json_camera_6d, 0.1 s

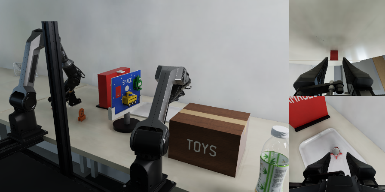R 106 30 1282, -31 46 83, 91 -13 40, 51. L -474 41 1322, -60 59 54, -49 26 -83, 45. Camera 491, 0 -95 -31
{"right": {"position": [0.106, 0.030, 1.282], "rotation": [-0.294, -0.879, 0.376, 0.906, -0.130, 0.404], "gripper": 0.051}, "left": {"position": [-0.474, 0.041, 1.322], "rotation": [0.632, 0.763, -0.138, -0.492, 0.257, -0.832], "gripper": 0.045}}

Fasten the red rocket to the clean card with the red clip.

{"right": {"position": [0.100, 0.038, 1.290], "rotation": [-0.314, -0.869, 0.381, 0.896, -0.140, 0.421], "gripper": 0.050}, "left": {"position": [-0.478, 0.048, 1.330], "rotation": [0.645, 0.751, -0.141, -0.499, 0.274, -0.822], "gripper": 0.045}}
